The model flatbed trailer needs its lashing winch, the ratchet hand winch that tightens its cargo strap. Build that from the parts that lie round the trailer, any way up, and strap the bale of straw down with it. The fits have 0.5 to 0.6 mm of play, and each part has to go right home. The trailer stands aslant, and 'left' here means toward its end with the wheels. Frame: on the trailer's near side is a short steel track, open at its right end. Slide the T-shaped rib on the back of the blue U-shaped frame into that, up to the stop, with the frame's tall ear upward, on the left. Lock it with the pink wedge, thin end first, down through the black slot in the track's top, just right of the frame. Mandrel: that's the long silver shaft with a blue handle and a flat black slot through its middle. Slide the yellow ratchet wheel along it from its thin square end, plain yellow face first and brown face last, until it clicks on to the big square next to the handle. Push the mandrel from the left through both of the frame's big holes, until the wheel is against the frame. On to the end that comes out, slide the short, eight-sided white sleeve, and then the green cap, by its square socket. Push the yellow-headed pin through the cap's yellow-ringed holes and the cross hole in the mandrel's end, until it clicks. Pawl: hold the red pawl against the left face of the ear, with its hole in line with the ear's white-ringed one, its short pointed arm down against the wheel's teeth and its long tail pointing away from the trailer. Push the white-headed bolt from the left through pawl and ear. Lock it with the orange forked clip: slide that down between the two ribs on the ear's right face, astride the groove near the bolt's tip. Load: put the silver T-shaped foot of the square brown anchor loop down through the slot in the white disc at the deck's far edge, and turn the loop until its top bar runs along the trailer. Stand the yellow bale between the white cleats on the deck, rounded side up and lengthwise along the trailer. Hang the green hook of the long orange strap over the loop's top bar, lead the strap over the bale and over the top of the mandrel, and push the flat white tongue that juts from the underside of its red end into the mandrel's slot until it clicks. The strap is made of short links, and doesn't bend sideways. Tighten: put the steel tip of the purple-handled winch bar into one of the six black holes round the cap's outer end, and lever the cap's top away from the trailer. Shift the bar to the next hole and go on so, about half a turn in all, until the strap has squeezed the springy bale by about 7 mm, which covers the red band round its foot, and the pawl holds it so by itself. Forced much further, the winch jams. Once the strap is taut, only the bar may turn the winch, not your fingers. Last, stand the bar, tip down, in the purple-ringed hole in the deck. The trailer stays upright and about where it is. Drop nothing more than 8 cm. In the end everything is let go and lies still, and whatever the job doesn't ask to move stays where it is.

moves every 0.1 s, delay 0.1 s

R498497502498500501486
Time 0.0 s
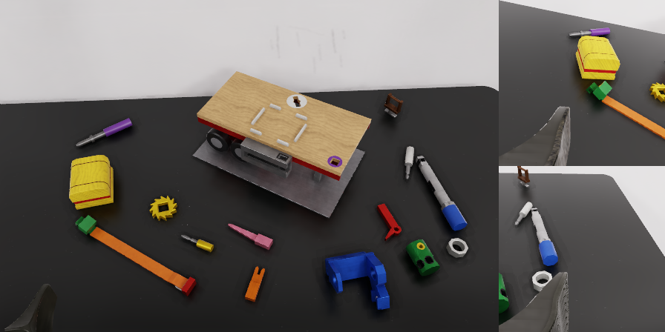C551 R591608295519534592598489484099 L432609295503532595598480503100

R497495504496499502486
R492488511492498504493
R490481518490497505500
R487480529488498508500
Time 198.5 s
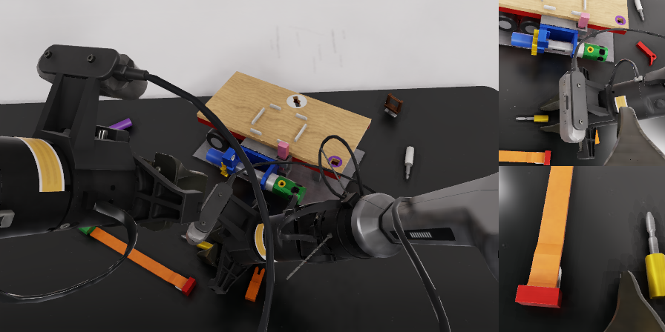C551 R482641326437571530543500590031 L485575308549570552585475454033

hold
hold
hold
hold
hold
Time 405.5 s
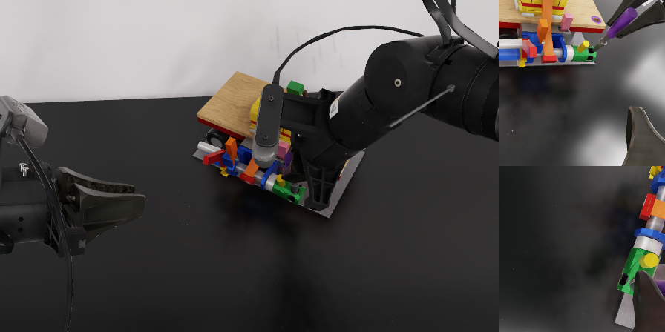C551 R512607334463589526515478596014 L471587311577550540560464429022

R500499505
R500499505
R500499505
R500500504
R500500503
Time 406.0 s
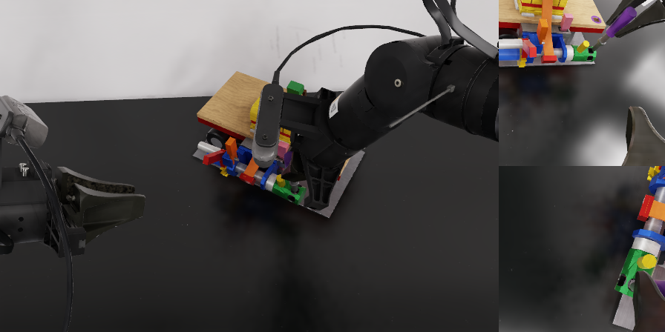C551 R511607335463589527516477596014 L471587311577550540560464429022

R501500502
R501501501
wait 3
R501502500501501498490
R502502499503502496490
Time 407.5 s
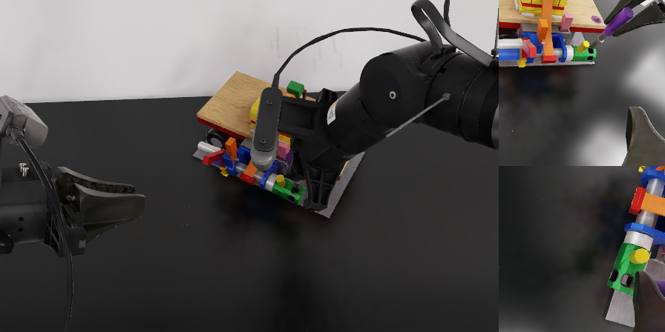C551 R512608336466589531517474595014 L471587311577550540560464429022

R500498499
hold
hold
hold
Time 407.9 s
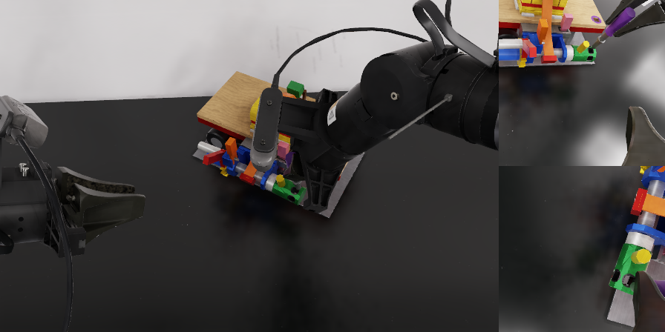C551 R512607335466589531517473595014 L471587311577550540560464429022

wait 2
R500501500
R500502500
R500504500
R500505501
R500506502
R500507503
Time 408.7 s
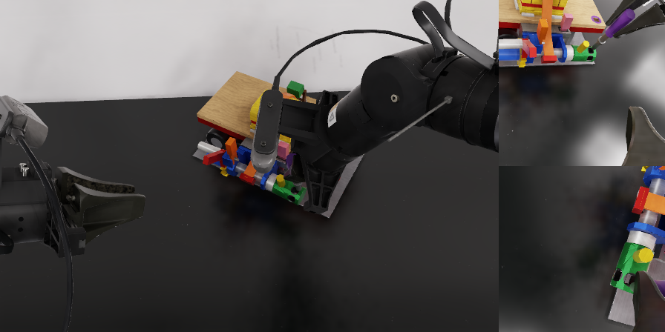C551 R513608335466589531517473595014 L471587311577550540560464429022

R500510502
R500512502
R500512501
R500500500500500500490
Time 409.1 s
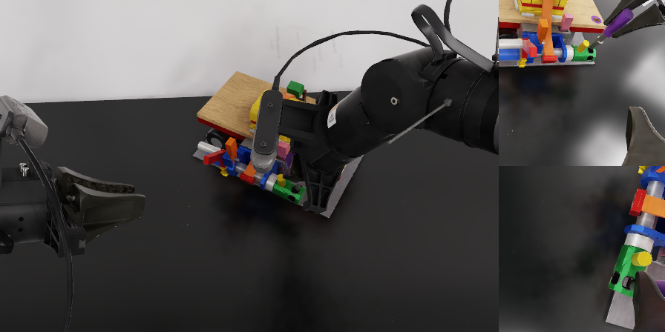C551 R512608336465588532518472594014 L471587311577550540560464429022

R500500500
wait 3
R501499498498499500490
R501498496497498501490
R501498497497498501490
R501498498
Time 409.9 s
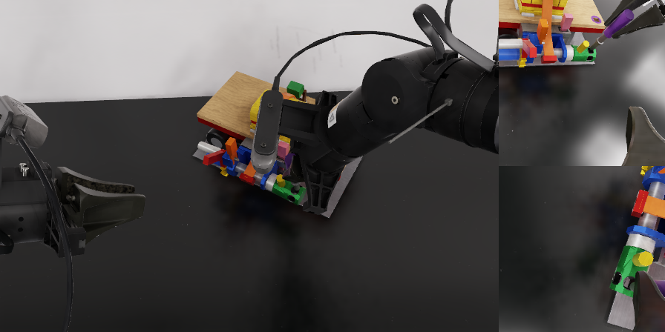C551 R512608335465588531517474595014 L471587311577550540560464429022

R501498500
R501498500
R501498500
R501498500
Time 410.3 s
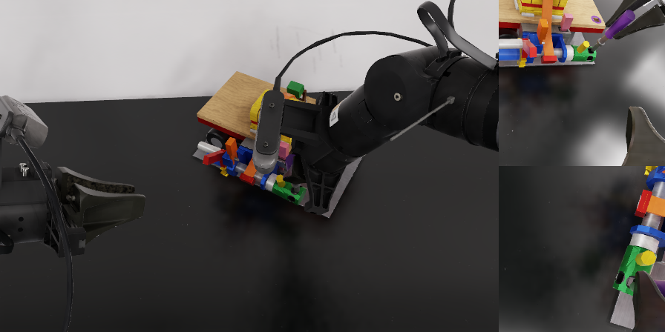C551 R512608335464589530516475595014 L471587311577550540560464429022

R500498500
R500498501
R500498501
R499498501
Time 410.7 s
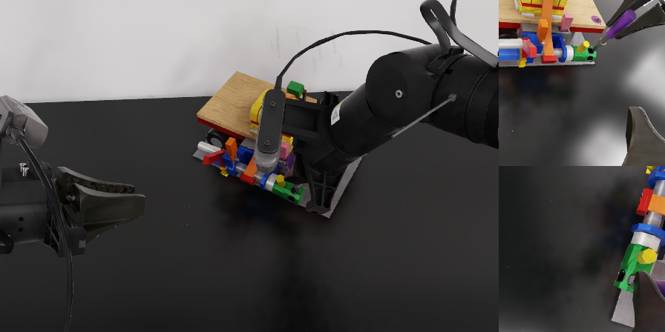C551 R513608335464589529516475596014 L471587311577550540560464429022

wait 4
R499501501
R499502501
R499503502
R500504502
R500506503
R500509504
R500511504501501499490
R501515504
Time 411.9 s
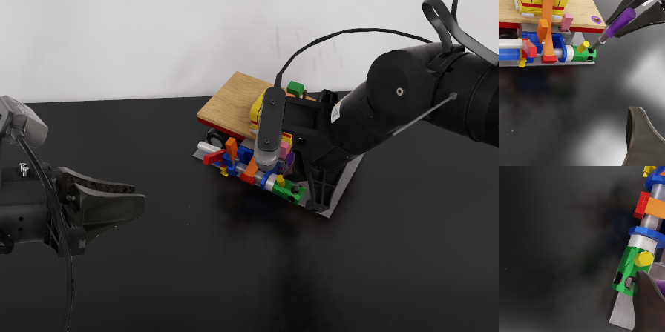C551 R512607336463588530516474595014 L471587311577550540560464429022

R501515502
R502517501
R502519501499501497490
R502520501499501497490
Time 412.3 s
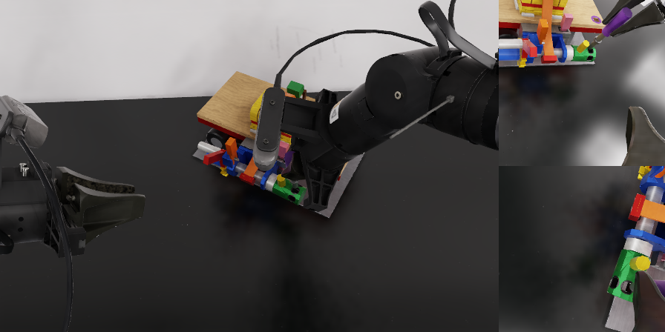C551 R512608336463587531517473595014 L471587311577550540560464429022

R500500500500500500490
hold
R500502500
R501502500
R501503500
R501501498497500500490
R502499496495500501490
